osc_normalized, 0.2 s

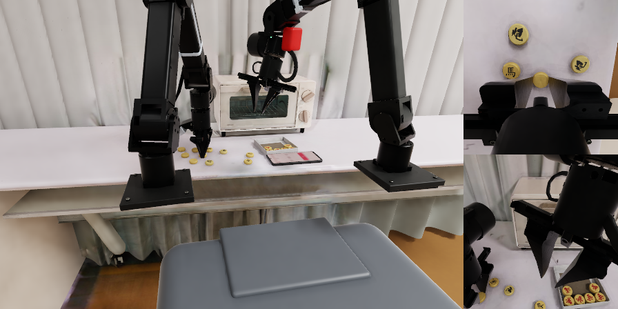R 277 -19 160, -12 27 -96, 52 84 17, 22. L 321 146 12, 0 -1 -100, -99 16 -1, 25. Camera -470 174 352, 91 -14 -40, -15 -99 0

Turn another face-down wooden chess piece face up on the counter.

[0.000, 0.000, 0.000, 0.000, 0.000, 0.000, 0.45, 0.000, -0.003, 0.041, -0.006, 0.017, -0.004, 0.51]
